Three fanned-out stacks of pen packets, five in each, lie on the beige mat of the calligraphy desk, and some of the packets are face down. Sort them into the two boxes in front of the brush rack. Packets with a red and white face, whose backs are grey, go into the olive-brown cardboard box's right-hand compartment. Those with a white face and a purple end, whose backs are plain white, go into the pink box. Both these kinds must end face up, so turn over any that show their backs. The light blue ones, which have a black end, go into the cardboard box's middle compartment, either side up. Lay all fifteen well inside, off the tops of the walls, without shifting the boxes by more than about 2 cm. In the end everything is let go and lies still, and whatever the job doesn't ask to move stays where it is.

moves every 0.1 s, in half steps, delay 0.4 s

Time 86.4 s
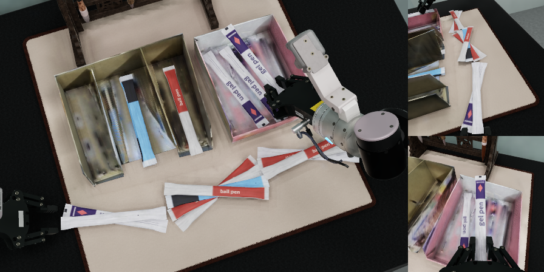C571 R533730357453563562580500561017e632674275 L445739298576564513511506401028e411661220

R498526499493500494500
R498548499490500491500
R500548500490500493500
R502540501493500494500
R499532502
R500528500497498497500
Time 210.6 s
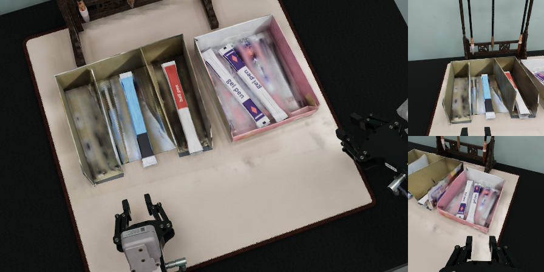C571 R561722336438547563571500570028e654642257 L475728304474537589596500528028e443699182

L456482487494502498500
L463480492496500499500
L473486492
L481488495498502499500
L477482492494502498500
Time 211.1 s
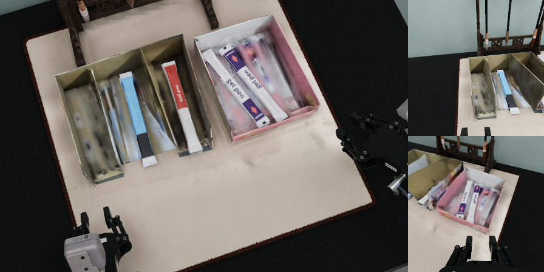C571 R561722336438547563571500570028e654642257 L462726299476542588597500526028e433691176

L471474492492502498500
L480478496
L492490500
hold
hold
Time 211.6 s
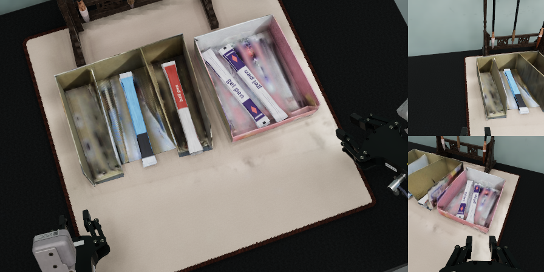C571 R561722336438547563571500570028e654642257 L455723297478547586597500525028e427685173

hold
hold
hold
hold
hold
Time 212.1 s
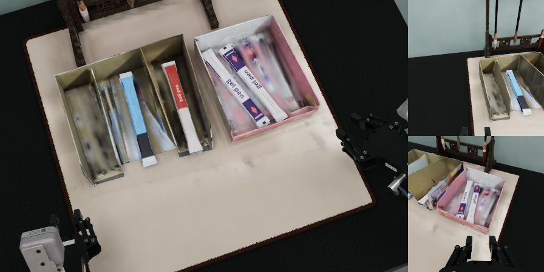C571 R561722336438547563571500570028e654642257 L453721297478547585597500525028e425683173

hold
hold
hold
hold
hold
